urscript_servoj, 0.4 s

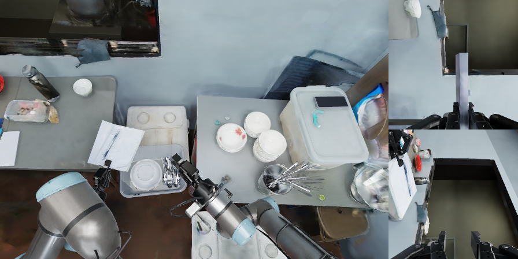R joints 109 -84 134 -230 -69 90, 436 -2 403, 76 65 0, 0 0 100, 39. L joints 42 -46 149 -282 -56 90, 497 271 205, 97 -25 0, 0 0 100, 13. Camera 173 8 1143, 45 -9 -89, -5 -100 8
servoj([1.9093, -1.4736, 2.3423, -4.0056, -1.2000, 1.5687]) # right
rq_move(140) # right
servoj([0.7316, -0.8074, 2.6040, -4.9302, -0.9838, 1.5705]) # left
rq_move(218) # left

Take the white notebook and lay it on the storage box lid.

rq_move(141) # right
servoj([0.6664, -1.2755, 2.6162, -4.4746, -1.1152, 1.5715]) # left
rq_move(254) # left
